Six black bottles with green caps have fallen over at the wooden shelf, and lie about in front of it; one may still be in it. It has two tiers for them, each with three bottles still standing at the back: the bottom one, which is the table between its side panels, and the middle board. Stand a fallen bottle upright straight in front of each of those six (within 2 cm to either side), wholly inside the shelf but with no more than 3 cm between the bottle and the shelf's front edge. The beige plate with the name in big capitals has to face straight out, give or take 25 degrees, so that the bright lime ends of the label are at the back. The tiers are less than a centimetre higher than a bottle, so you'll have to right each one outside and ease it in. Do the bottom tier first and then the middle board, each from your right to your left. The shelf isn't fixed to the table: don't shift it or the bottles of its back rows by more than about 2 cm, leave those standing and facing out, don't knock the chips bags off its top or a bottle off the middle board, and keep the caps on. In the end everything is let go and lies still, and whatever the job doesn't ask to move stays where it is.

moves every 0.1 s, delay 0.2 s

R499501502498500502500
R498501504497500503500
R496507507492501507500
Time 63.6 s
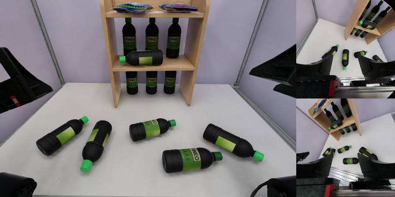C532 R560532322470516594585549519087 L431544330507521598594465501088

R494512510487501511500
R491520513481502514500
R489525515477503516500
R486528514475503517500
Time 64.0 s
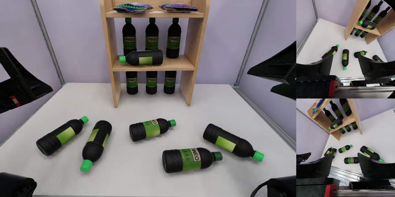C532 R560533324470519593583554515087 L431544330507521598594465501088

R485529513475504518500
R488529512475507517500
R489530512474509516500
R488529510474509515500
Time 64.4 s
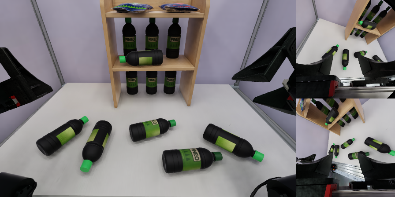C532 R555541328466536587574567501087 L431544330507521598594465501088

R487530509474510514500
R488532507474511513500
R489532506474512512500
R490532504474514511500
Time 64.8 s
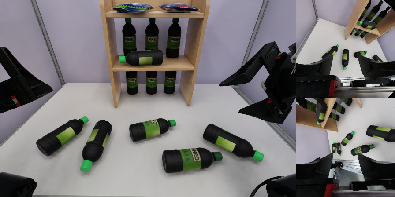C532 R551550331466553578564574478087 L431545330507521598594465501088

R490532503474514510500
R490532501474515509500
R492532499475516508500
R493533498475517506500
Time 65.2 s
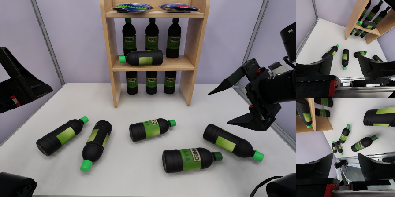C532 R547559332467568566553571454087 L431545330507521598594465501088

R493534496475518504500
R494535495475519502500
R496536494474520501500
R498536492475521499500
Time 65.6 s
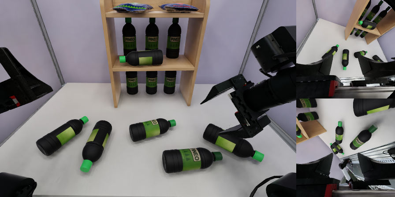C532 R544569332470580552542560432087 L431545330507521598594465501088

R500536490476521498500
R502526491483516497500
R504524491484515496500
R505521491486514495500
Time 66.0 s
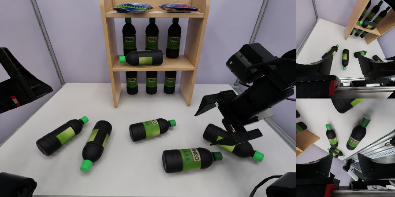C532 R542579330477591536530541414087 L431545330507521598594465501088

R504522489486513495500
R505518489489510495500
R506516490490509495500
R506514491491508495500
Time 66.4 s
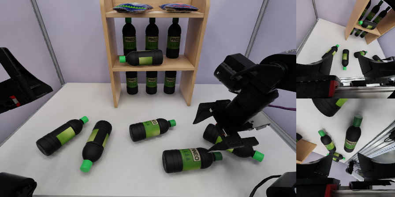C532 R541585329482595525521529407087 L431545330507521598594465501088

R506515490491507494500
R506515489491506494500
R506513490493505495500
R507512490493505495500
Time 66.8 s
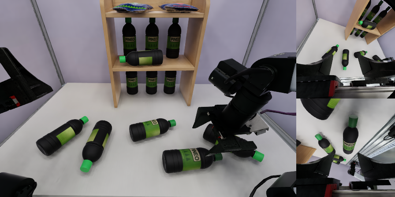C532 R541588328485597520516523404087 L431545330507521598594465501088

R507512489493505494500
R506510490494504494500
R507508491495503495500
R508506492496502495500
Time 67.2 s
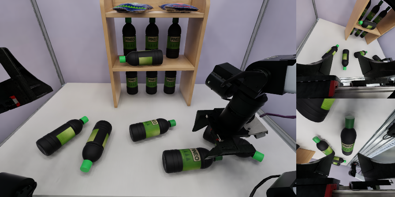C532 R540590327487598517513518403087 L431545330507521598594465501088

R509505493496502496500
R509505493496502496500
R508505493496502496500
R507505493497502496500
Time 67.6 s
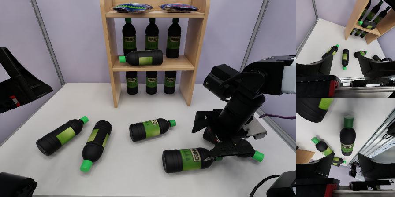C532 R540591327488598516513517402087 L431545330507521598594465501088

R505504495497501497500
R504502497
hold
hold
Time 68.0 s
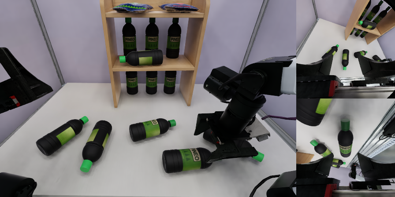C532 R542592326491599513512514402087 L431545330507521598594465501088

hold
R499499501
R499499501
R499499501
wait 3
R498505502498500499500
R496512504496500498500
R493525508494500497500
R490530512494500498500
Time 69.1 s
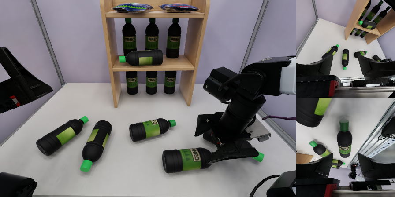C532 R542593325492599511512512401087 L431545330507521598594465501088

R488531514496500499500
R488525513498500500500
R491520509
R494517505500500501500
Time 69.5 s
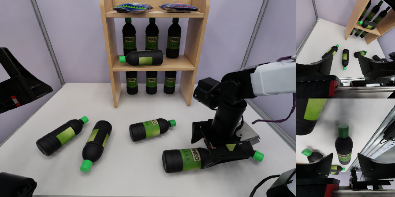C532 R541602327498600502512502401087 L431545330507521598594465501088

R497515500
R498513499
R498512499499500501500
R498511499
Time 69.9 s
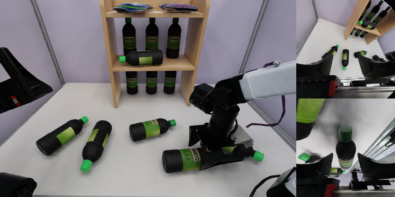C532 R541607328499600501512502401087 L431545330507521598594465501088

R497508500
R498508498
R498508498499500500500
R499507497
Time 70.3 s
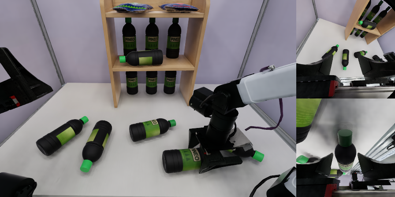C532 R541610328499600501512501401087 L431545330507521598594465501088

R498505498
R498503499
R498503499
R498503499
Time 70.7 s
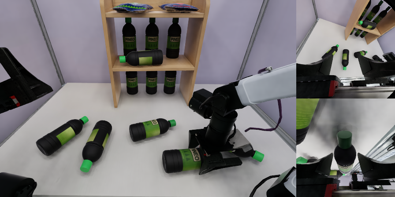C532 R541611327499600501512501401087 L431545330507521598594465501088

R498503499
R499502498
R499501499
hold
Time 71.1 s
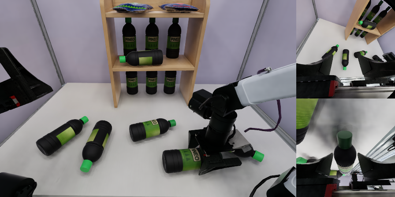C532 R541611327499600501513501401087 L431545330507521598594465501088

hold
R499500500500500501460
R499500499499500501460
R499500499499500501460
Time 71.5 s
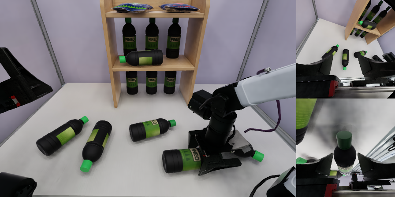C532 R541612327499600501512501401082 L431545330507521598594465501088

R500500498499500500460
R498493499499500502460
R496486500500499503460
R498468499501498502490
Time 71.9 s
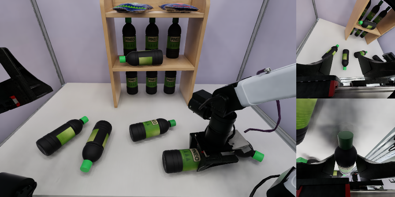C532 R541612328499600501512501401065 L431545330507521598594465501088

R500450499502497501490
R499444513510494500490
R495445530520490501490
R496451541526487499490
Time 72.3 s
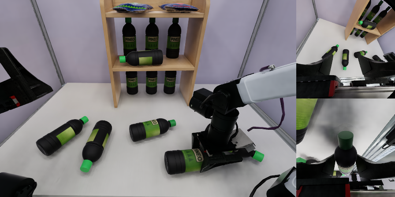C532 R542607326502600498512498401065 L431545330507521598594465501088

R499453546528486496490
R500444555530485495490
R500434564532485495490
R498442553527489497490
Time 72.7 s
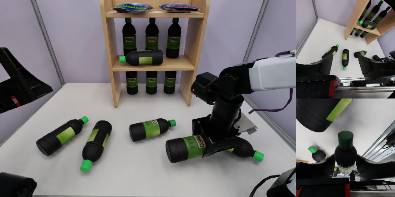C532 R543598333505599514522513403065 L431545330507521598594465501088

R500439557527491497490
R503438561528492495490
R502445554524494497490
R501437562528494496490
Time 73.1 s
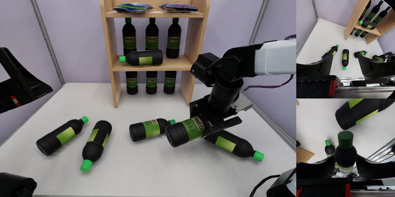C532 R543587344508594532536527411065 L431545330507521598594465501088

R501433566530493494490
R500441557527495496490
R500434564531495495490
R500444551527497498490
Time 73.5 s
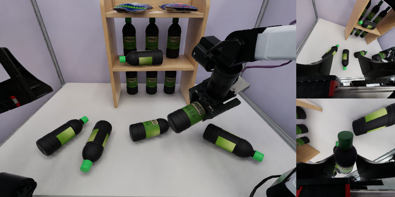C532 R544578355511589545546535418065 L431545330507521598594465501088

R501436557530496496490
R500442550527498499490
R500433558532497496490
R499438551529499499490
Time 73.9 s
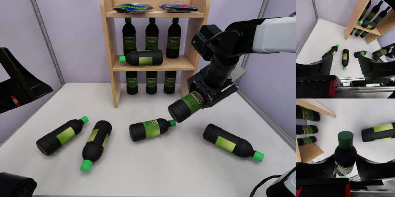C532 R545572363513583555554540426065 L431545330507521598594465501088

R499431557533498496490
R500436550530500499490
R500439543527501501490
R500434547530501499490
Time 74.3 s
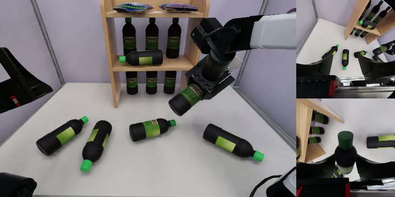C532 R545568371514576563561543434065 L431545330507521598594465501088

R501437543528501500490
R500439540527502501490
R500432546531501499490
R500434542530502501490
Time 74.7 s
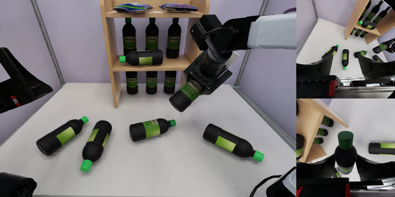C532 R545566375516571569567544440065 L431545330507521598594465501088

R500436539528503502490
R499433543532501500490
R500436538529502500490
R499433544534500497490
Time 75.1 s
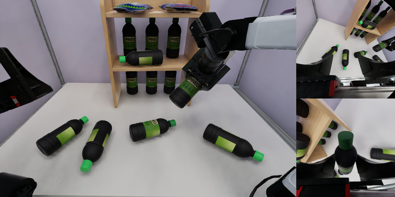C532 R544563380516565575571545446065 L431545330507521598594465501088

R500438538530501499490
R499440539533499495490
R497442539534498492490
R495446539537496489490
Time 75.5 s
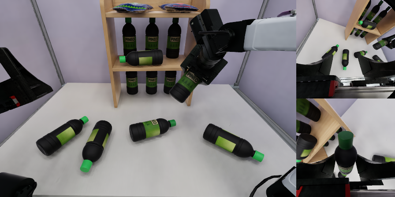C532 R544559385516555582577545455065 L431545330507521598594465501088

R494446538538495488490
R490448534539493487490
R486447531539492487490
R484450526539491488490
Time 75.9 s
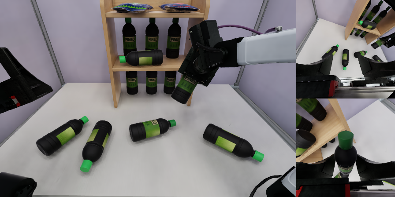C532 R543563391515543589588535468065 L431545330507521598594465501088

R483452522539491488490
R484454517538490488490
R485452515536490490490
R487444514533492495490
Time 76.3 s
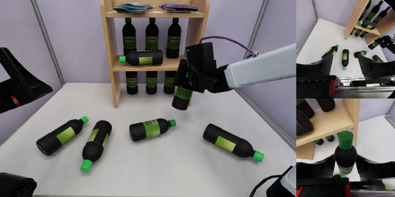C532 R540572394508530595597518486065 L431545330507521598594465501088

R488439514531493499490
R489436513529495502490
R490439512527495503490
R491445510525496503490
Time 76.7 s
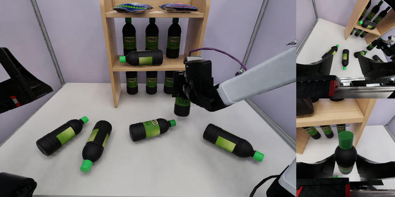C532 R538578394502522597600502498065 L431545330507521598594465501088

R492448510523496504490
R493447510523497505490
R493444513522498507490
R494442516522499508490
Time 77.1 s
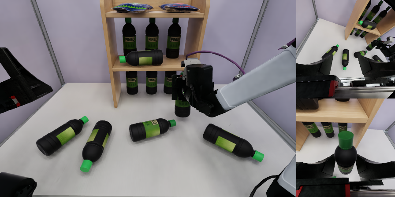C532 R537580394498520598600495503065 L431545330507521598594465501088

R494442518522500509490
R495441517522500510490
R495438516522500510490
R495434515523501511490
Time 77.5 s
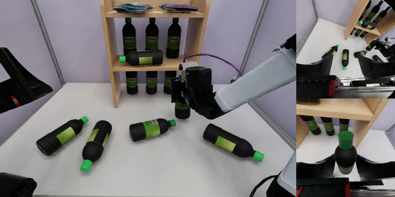C532 R536583394496521598599492506065 L431545330507521598594465501088

R495433515523501511490
R495433515523501511490
R496433515523501511490
R495435515523501512490
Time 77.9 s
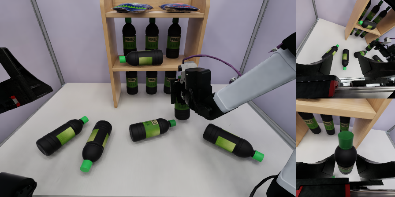C532 R536584394495521598599491507065 L431545330507521598594465501088

R495438514521501512490
R496443512519501511490
R498452509516501510490
R500464504513501508490
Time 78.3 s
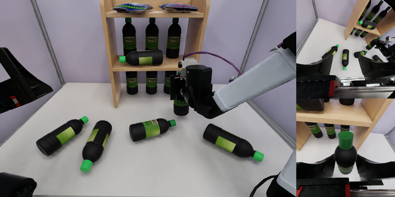C532 R535578396494514599600493507065 L431545330507521598594465501088

R501476503509501506490
R502486502506501504490
R501494501503501502490
R501498500
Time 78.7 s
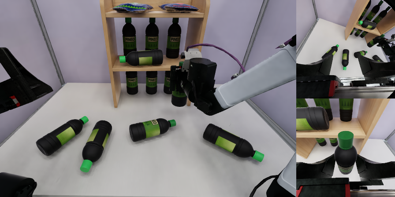C532 R534568398494503600600499506065 L431545330507521598594465501088

hold
R499502500
R499503500
R499503499
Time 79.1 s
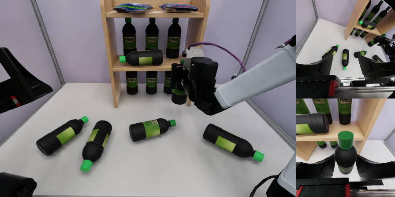C532 R535566398495500600600500505065 L431545330507521598594465501088

R499504499
R499504500
R499504500
R499503500
R499503500
R499505501500500500490
R499506502502500501490
R498517504503500502490
R497529507505499503490
R497546509
R498557509500499499490
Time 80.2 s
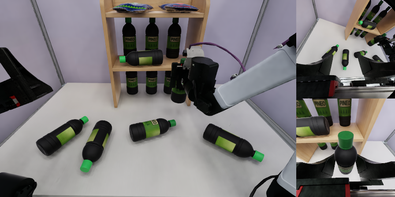C532 R534566399495496600600502505065 L431545330507521598594465501088

R501545504
R502540504497499498490
R502536505496498497490
R502531505497498498490
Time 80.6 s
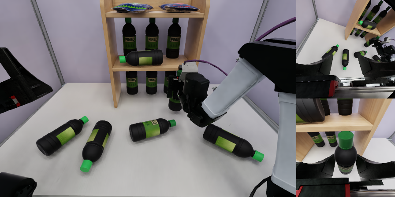C532 R533580402496498600600501504065 L431545330507521598594465501088

R501534511494498496490
R499532518492498495490
R496521526494498497490
R497522530493498496490
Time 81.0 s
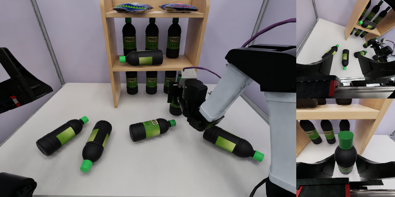C532 R535587404497500600600500503065 L431545330507521598594465501088

R497521531494497496490
R497519533494497497490
R496518535495497497490
R496517537495498497490
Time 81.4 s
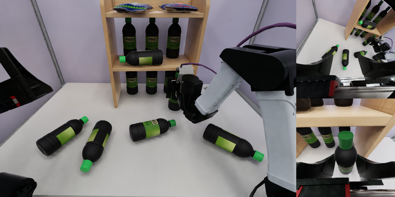C532 R534587414497500600600500503065 L431545330507521598594465501088

R496515532496498498490
R496513526496498498490
R497513516496498498490
R497513510496498498490
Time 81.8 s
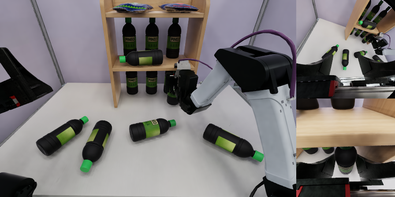C532 R534586426497499600600501503065 L431545330507521598594465501088

R498520504495498497490
R498527501493498497490
R499532499491498496490
R500535498490499495490
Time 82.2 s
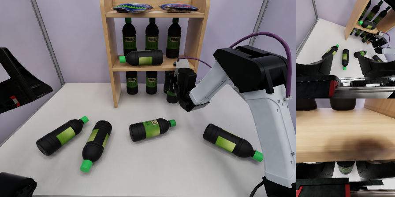C532 R534586428497500600600500503065 L431545330507521598594465501088

R500540497488498495524
R500546495486498494524
R500545495487498494523
R501549494485498494500
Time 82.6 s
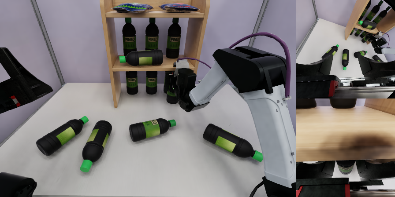C532 R534586429497499600600500503075 L431545330507521598594465501088

R502546488487499494500
R502542483488499495500
R503535470491500496500
R503529457493500497500
R504524451494501497500
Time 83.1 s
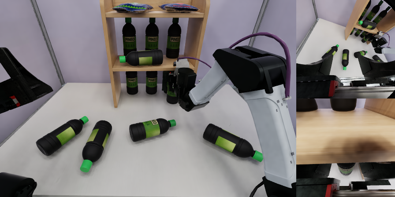C532 R534586428497498600600501503087 L431545330507521598594465501088

R502523461493501497500
R500527465491500496500
R502537468488500494500
R503547466485499492500
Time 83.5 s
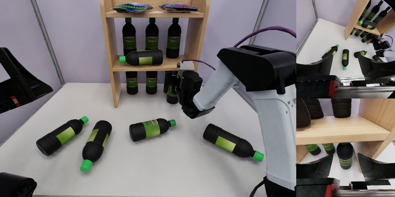C532 R534580419498490600600504503087 L431545330507521598594465501088

R501548469484499492500
R500547472484499492500
R501546475484499492500
R502547477484499492500
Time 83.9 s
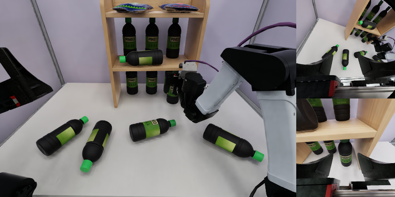C532 R535579413498488599600505503087 L431545330507521598594465501088

R502549477484499491500
R501551477483499491500
R500551477483498491500
R500550480483498491500
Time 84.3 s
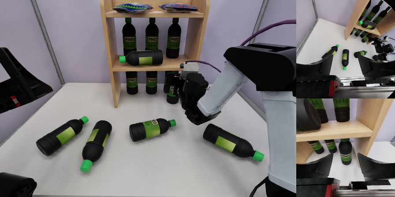C532 R535578410498488599600506503087 L431545330507521598594465501088

R501549483484499491500
R501550485484499491500
R501552486483499490500
R502553486483499490500
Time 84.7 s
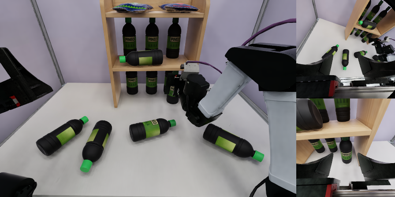C532 R534577408497487599600506504087 L431545330507521598594465501088

R502553486482499490500
R502550488483499491500
R501541492486499492500
R501532496489500494500
